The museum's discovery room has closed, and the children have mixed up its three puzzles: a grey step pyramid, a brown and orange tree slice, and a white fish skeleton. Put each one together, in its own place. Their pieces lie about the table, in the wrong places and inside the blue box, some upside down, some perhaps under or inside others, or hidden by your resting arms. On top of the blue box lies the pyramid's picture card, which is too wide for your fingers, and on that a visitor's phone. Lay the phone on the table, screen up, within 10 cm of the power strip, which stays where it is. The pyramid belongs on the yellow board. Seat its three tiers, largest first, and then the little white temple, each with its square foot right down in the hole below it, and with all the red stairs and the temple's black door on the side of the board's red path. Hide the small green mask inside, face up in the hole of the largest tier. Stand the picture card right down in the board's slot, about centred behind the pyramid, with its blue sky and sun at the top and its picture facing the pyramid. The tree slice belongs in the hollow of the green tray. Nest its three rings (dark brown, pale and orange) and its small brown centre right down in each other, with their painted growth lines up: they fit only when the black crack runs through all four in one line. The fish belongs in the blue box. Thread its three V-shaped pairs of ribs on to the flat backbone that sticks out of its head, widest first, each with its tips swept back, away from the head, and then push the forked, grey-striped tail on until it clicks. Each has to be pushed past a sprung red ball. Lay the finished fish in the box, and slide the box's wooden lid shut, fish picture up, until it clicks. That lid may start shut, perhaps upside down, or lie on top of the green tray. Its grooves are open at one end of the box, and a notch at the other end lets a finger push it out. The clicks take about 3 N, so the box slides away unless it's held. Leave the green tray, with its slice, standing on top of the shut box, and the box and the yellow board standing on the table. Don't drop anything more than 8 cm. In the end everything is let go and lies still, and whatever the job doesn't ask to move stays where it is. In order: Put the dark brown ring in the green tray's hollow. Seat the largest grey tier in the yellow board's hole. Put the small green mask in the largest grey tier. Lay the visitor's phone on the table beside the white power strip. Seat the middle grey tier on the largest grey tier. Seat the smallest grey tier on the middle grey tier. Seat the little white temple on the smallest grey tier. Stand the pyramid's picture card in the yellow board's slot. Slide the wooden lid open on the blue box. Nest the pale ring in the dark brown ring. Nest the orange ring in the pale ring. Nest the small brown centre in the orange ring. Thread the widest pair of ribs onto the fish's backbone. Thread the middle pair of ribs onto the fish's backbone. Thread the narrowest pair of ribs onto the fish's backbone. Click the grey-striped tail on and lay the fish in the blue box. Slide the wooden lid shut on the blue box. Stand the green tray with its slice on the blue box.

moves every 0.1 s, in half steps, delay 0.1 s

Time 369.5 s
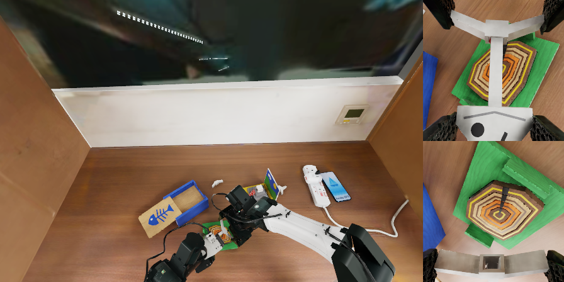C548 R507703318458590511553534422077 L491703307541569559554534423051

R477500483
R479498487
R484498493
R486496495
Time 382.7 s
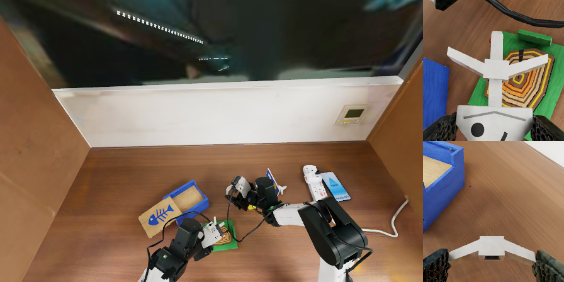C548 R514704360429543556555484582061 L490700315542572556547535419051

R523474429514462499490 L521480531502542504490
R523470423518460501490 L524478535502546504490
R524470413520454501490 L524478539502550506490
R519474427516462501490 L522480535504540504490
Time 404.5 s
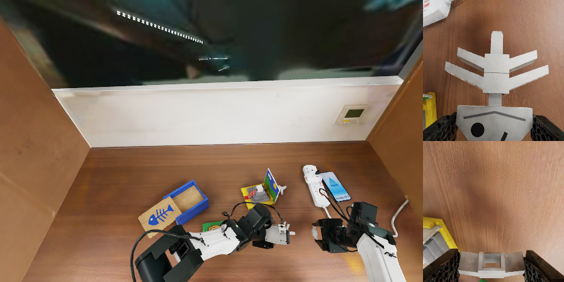C548 R588701313478589541497541409045 L554703315571566522490541409051

R476496503500512500490 L509498514
R482496501500510498490 L509498512
R490494500500510498490 L509500512
R494496500502508496490 L506500510
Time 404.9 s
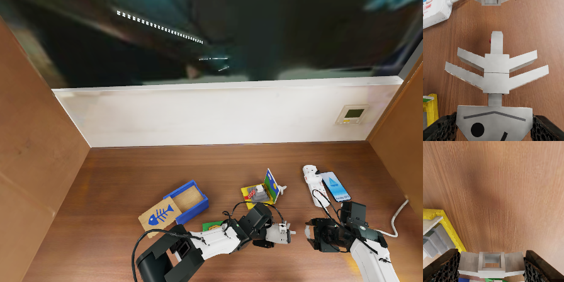C548 R583701313477588542494542409045 L555702316572566523490542410051

R492498502502506498490 L502502506
R492498500500504500490 L500500504
R492500500
R492500502498502500490
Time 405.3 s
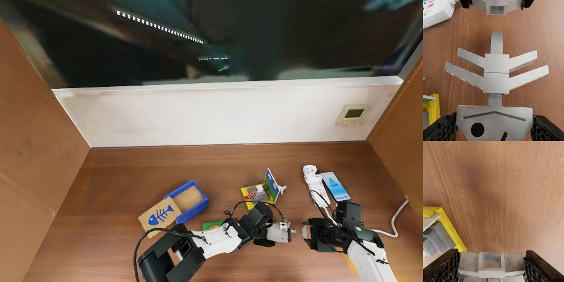C548 R580701314476588542493541409045 L555702317571566524491542409051

R492502500498502502490
hold
hold
R504498500
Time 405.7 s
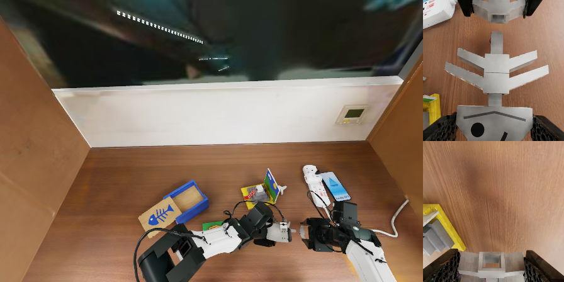C548 R578702314475588541492540409045 L555702317571566524491542410051

R506498500
R504498500
R504498502
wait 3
R496498502
R490500502500500502490
R486500503
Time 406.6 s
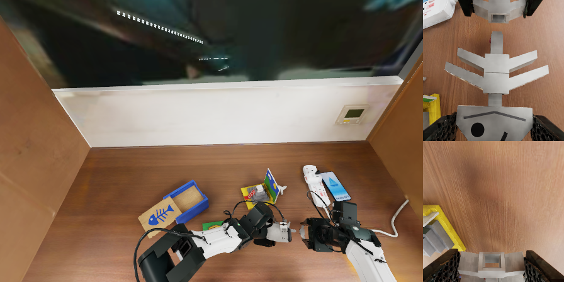C548 R578702314475588541491540409045 L555702317571566524491542410051

R488500503
R490500500500500502490
R494502500
R496502500
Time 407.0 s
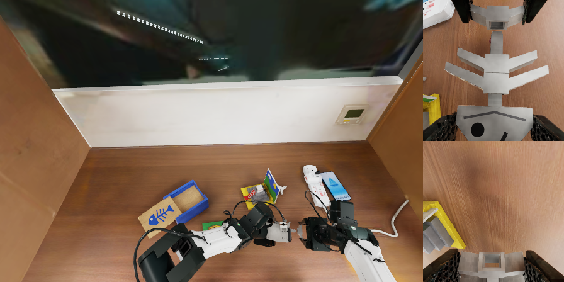C548 R577702314474588540491540409045 L555702317571566524491542410051

hold
hold
hold
hold
hold
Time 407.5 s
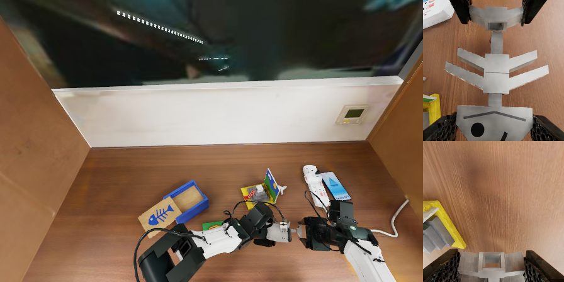C548 R576702314474588541491540409045 L555702317571566524491542410051

hold
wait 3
R498498500
R496496500
R496496500
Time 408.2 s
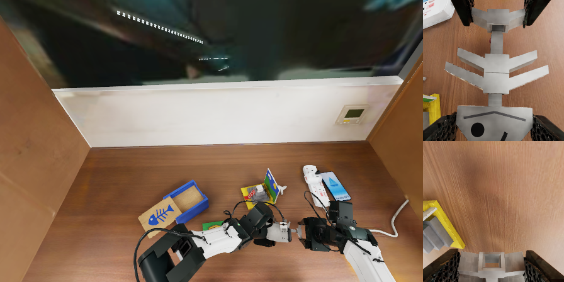C548 R576702314474588540491539409045 L555702317571566524491542410051

hold
hold
hold
hold
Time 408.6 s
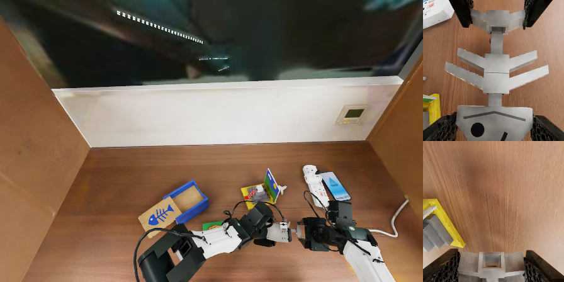C548 R576702314474588540491540409045 L555702317571566524491542409051

R496500500
R492500500500498502490
R490500500
R490500500
R492500500
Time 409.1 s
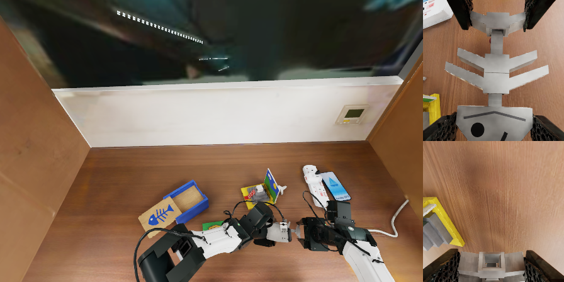C548 R575702314474588540492540409045 L555702317571566524491542409051

R494500500
R496500500
hold
hold
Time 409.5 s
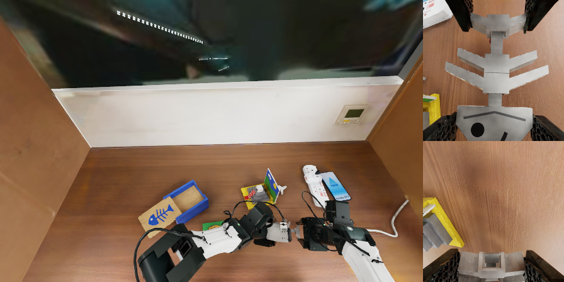C548 R574702314474588540492539408045 L555702317571566524491542409051

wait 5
R500500500
R502500500500500500490
R496502500500502498490
R490502500
R486502501
R484502501
R480502501
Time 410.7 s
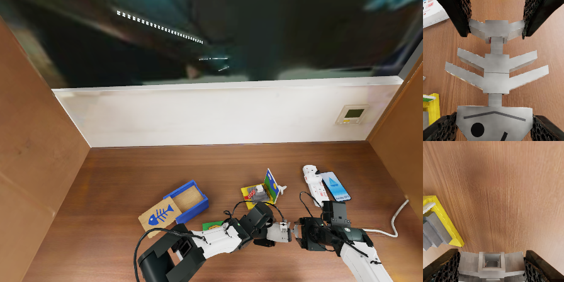C548 R573702315476588541492540409045 L555702317571566524491541409051

R478500501
R486500501
R488500501
R486500501
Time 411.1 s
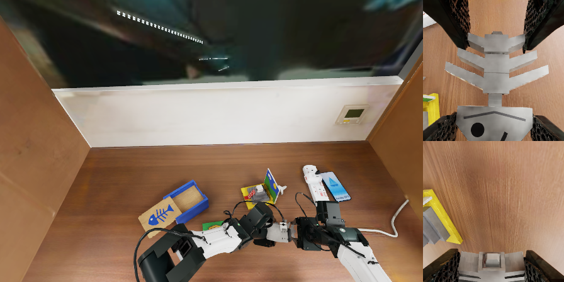C548 R570702315475588540492540409045 L555703317571566523491541409051

R484498501500500502490
R490498500
R496498502
hold
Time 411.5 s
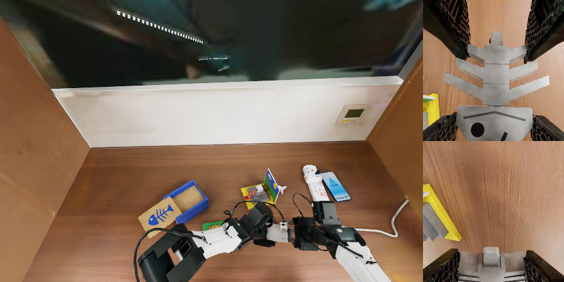C548 R567703315474588540492540409045 L555702317571566523491541409051

hold
hold
R500498500500500500518
R500498500500500500518
